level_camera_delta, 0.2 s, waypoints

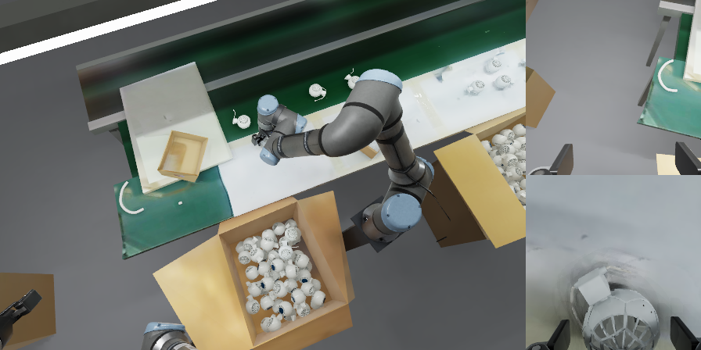R 19 1353 616, 0 100 0, -82 0 -57, 88. L -589 834 -52, -28 87 40, 81 -1 59, 87. Camera 1379, 0 95 31, 100 0 0

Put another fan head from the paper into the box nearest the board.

R500506500500500500460
